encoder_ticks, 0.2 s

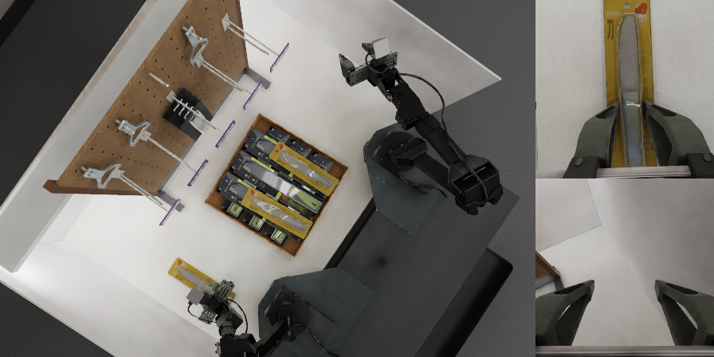R joints -29 -37 60 3 10 3, 288 -433 272, 75 -35 -56, -48 -87 -9, 69. L joints 38 18 65 -134 20 168, 233 417 20, 42 2 -91, 4 -100 0, 28. Camera 251 54 1436, 3 -4 -100, -82 -57 0
1713,1624,2733,2077,2159,2081,69,2478,2249,2789,526,2277,3962,28

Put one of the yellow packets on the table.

1713,1624,2733,2077,2159,2081,69,2481,2254,2792,531,2275,3953,0
